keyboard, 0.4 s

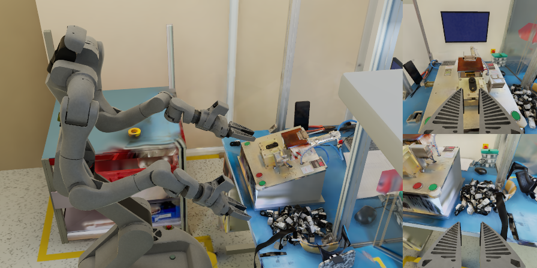R 165 1230 1268, 73 64 22, 29 0 -96, 43. L 205 1073 1555, 91 41 6, 6 0 -100, 33. Base. Camera 1324, 0 56 83, 100 0 0

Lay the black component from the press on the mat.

R> z2 B 19 -2 0.0
